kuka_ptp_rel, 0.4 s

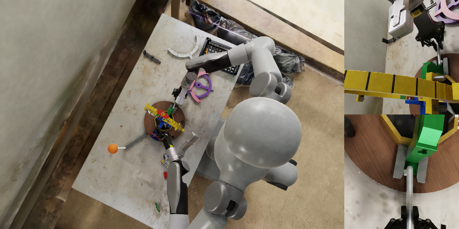R joints 25 51 -58 -92 1 13 43, 350 -144 24, 13 50 -85, 99 2 16, 9. L joints -25 64 75 -125 12 26 2, 340 73 177, 63 -57 -52, -65 -2 -76, 68. Camera 256 127 1434, 6 -12 -99, -91 -42 0

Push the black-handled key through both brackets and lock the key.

R: PTP_REL {A1 0.26, A2 0.78, A3 0.29, A4 -1.42, A5 0.37, A6 0.83, A7 0.56}
R: GRIP(0.0)
L: PTP_REL {A1 -0.96, A2 1.78, A3 -0.67, A4 -1.13, A5 -1.32, A6 -1.94, A7 -1.90}
L: GRIP(28.8)
